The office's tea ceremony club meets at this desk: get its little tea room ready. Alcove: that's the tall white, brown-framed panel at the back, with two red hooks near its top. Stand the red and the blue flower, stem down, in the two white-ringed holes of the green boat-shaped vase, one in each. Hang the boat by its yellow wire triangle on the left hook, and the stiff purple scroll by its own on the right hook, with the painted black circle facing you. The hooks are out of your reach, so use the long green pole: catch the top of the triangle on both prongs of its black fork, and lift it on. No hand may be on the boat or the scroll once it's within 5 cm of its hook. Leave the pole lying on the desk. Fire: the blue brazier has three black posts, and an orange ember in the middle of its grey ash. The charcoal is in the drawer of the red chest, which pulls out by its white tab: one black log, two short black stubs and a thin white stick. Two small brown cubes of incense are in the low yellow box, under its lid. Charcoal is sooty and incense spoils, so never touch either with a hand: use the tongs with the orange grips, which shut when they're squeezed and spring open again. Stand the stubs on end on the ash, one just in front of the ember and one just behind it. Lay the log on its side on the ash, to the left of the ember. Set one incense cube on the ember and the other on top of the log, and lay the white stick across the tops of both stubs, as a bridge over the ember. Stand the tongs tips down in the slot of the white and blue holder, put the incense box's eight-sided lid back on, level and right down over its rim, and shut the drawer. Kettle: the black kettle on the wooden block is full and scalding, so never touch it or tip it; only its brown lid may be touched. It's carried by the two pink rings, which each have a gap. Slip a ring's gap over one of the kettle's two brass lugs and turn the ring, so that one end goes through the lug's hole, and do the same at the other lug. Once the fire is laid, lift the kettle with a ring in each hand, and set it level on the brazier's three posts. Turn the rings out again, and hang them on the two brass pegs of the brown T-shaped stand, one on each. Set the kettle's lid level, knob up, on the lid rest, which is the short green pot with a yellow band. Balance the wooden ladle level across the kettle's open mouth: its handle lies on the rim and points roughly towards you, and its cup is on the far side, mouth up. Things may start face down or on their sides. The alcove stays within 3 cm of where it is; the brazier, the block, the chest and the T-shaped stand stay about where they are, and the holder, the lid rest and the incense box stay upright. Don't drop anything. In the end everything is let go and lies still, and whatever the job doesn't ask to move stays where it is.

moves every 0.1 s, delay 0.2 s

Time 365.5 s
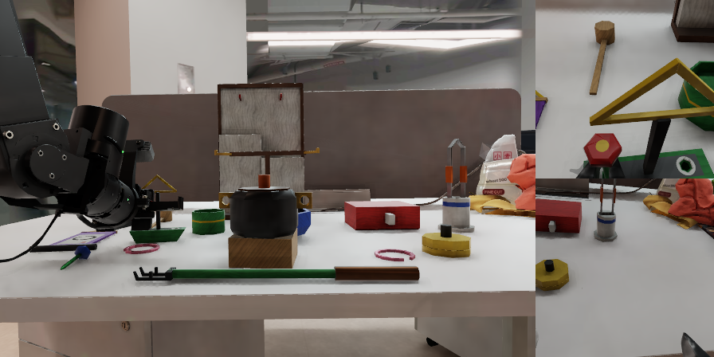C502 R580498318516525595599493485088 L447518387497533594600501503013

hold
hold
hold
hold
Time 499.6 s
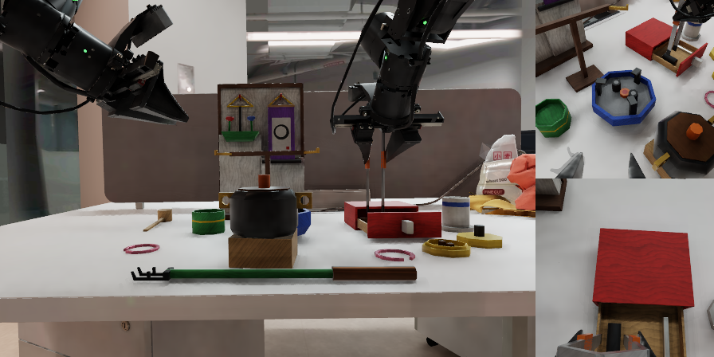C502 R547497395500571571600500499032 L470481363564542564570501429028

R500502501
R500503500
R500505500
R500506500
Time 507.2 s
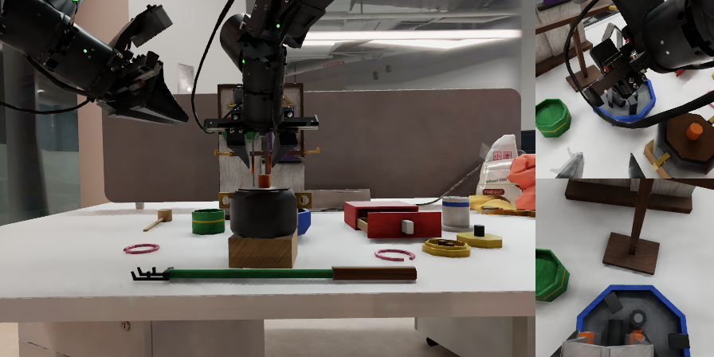C502 R497497392495571570600499508035 L470481363564542564570501429028

hold
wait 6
R501493500
R501486500
R502474499
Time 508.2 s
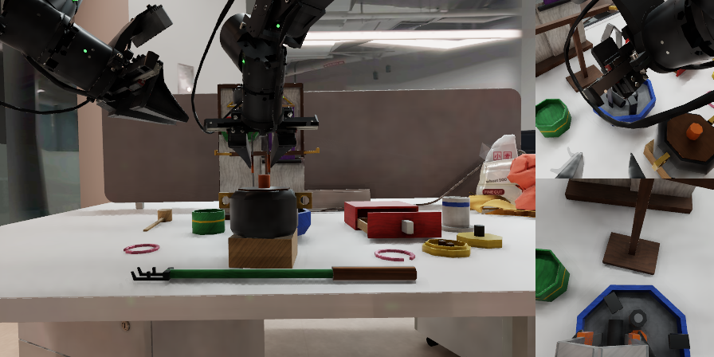C502 R497497392495571570600499508032 L470481363564542564570501429028

R503466498
R516476492
R529490486
R530497486
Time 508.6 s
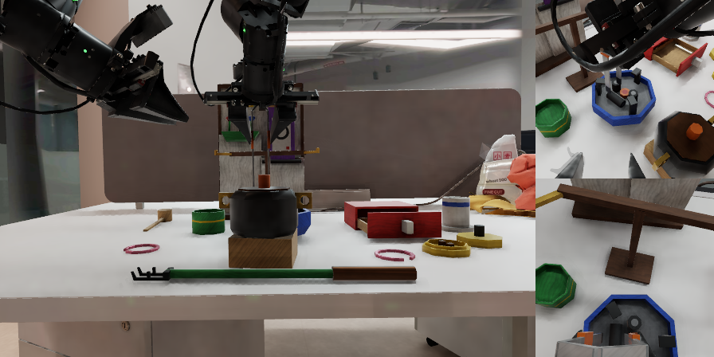C502 R498486391494570571600500508032 L470481363564542564570501429028

R530495489500499500500
R530497487
R530501487
R530503487501498501500
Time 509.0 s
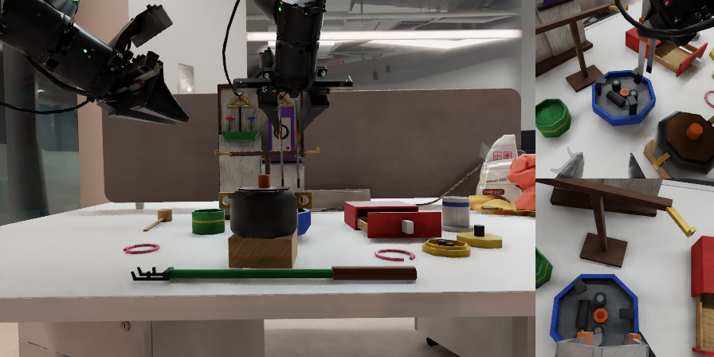C502 R510484385495572570600499508032 L470481363564542564570501429028

R531504487
R529504488
R529505488
R530507487501498500500
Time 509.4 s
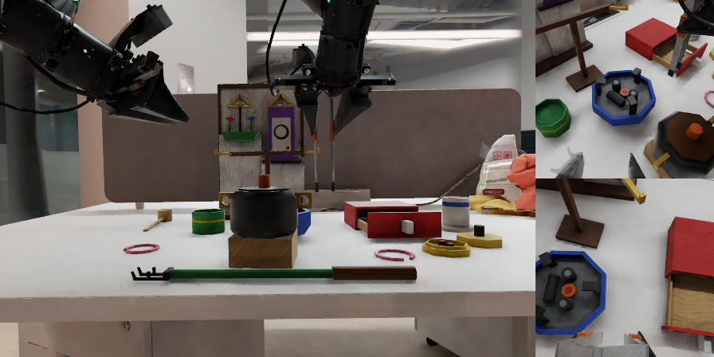C502 R523486379494572569600499509032 L470481363564542564570501429028

R529508487
R529509488
R530511488500498501500
R529512488
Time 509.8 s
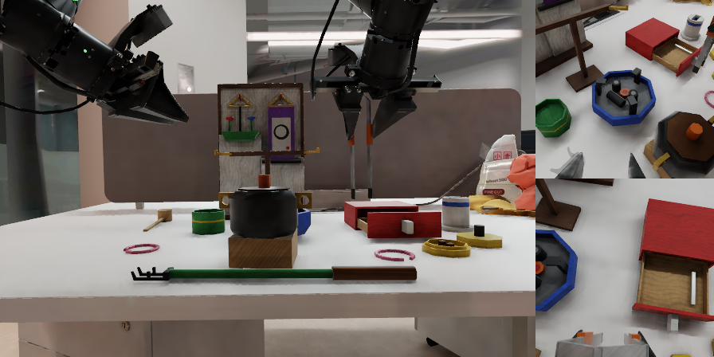C502 R536488373493571570599499510032 L470481363564542564570501429028

R528513488501497500500
R525513489
R521511491
R515508494
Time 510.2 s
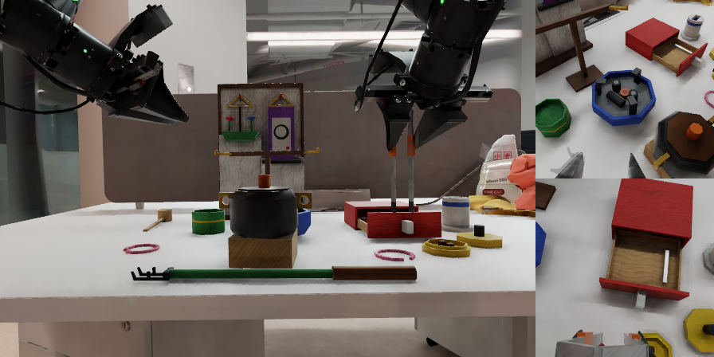C502 R548493367492571570599500511032 L470481363564542564570501429028

R512508495
R510508496
R508508496
R506506497
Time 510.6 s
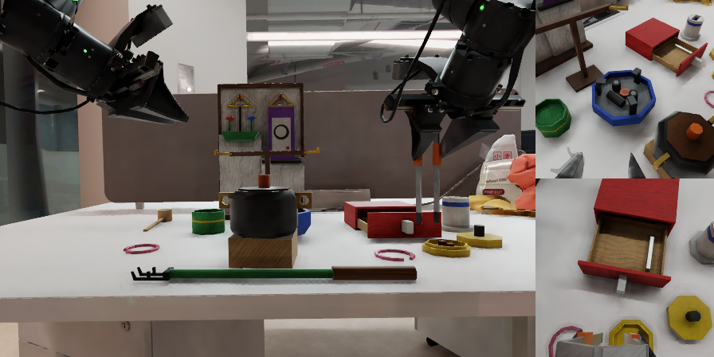C502 R555496364492571570599500512032 L470481363564542564570501429028

R505505498
R505505498
R505506498500498501500
R505506498
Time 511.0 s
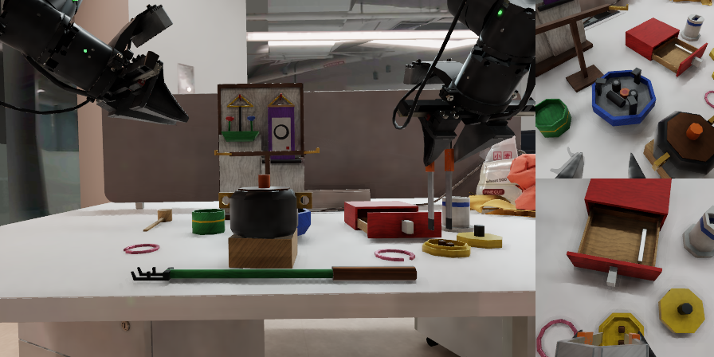C502 R558498363492571570599500512032 L470481363564542564570501429028

R503505499
R500503499
R499502500
R499502500
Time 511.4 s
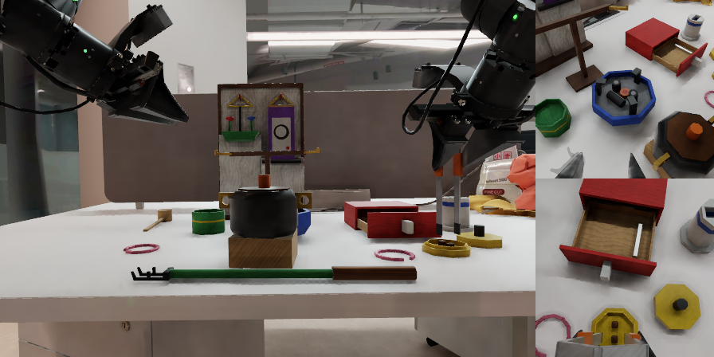C502 R560499362491571570599500513032 L470481363564542564570501429028

R499502500
R499502500
R499502500
hold
hold
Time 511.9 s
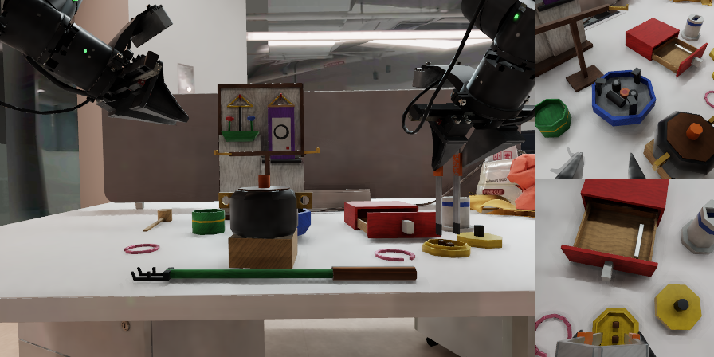C502 R560499362490570570599500514032 L470481363564542564570501429028

R500503500499498500500
R500504499499497500500
R500505499500496499500
R500506499500495499500
R500507500500496500500
R500507500
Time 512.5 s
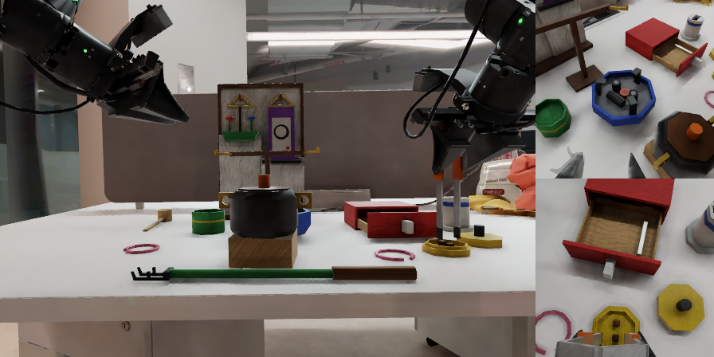C502 R560501361488571569598500517032 L470481363564542564570501429028

R500507500
R500505500
R500502501
hold
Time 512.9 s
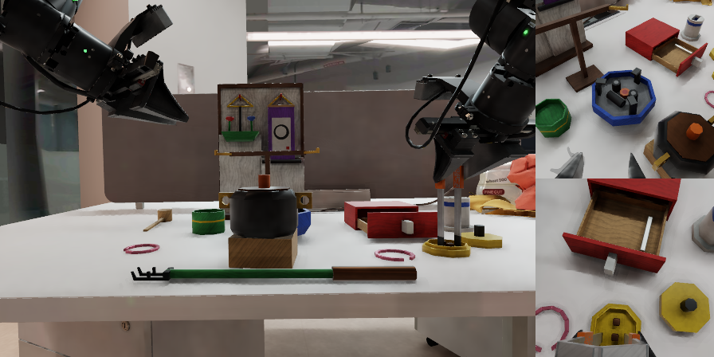C502 R560503361486571569598500520032 L470481363564542564570501429028

hold
hold
R500500500500500500494
R500500500500500500494
R500500500500500500495
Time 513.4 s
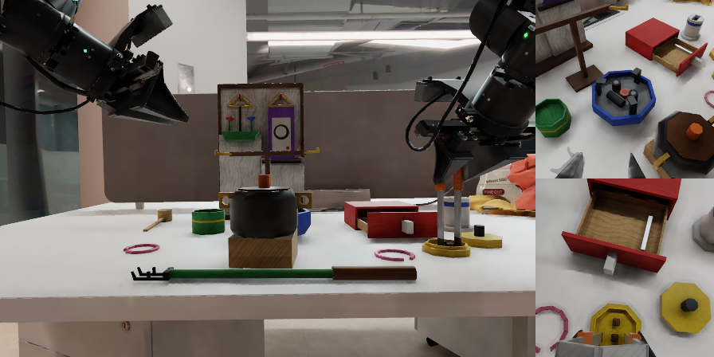C502 R560504361486571569598500520031 L470481363564542564570501429028

hold
hold
hold
R500500500500500500487
hold
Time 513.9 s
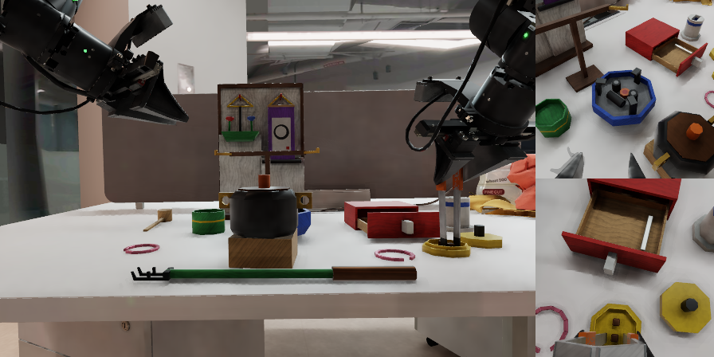C502 R560504361486571569598500520030 L470481363564542564570501429028

R500500500500500500490
R500500500500500500490
R500500500500500500490
hold
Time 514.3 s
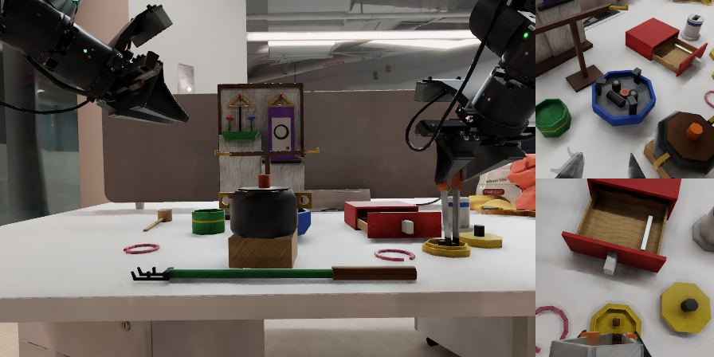C502 R560504361486571569598500520027 L470481363564542564570501429028

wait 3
R498486501
R496472502
R482464508500495500490
R469465513500491500490
R465475513498490500490
R467484511497491499490
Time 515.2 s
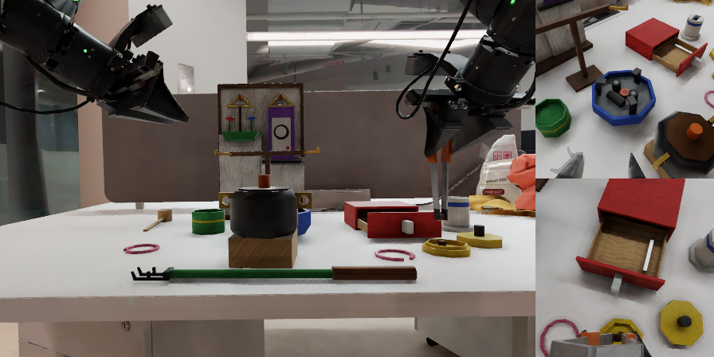C502 R556493365483570570597500523027 L470481363564542564570501429028

R471488510498492499490
R470489511499491499490
R469489513499491500490
R469490512499491500490
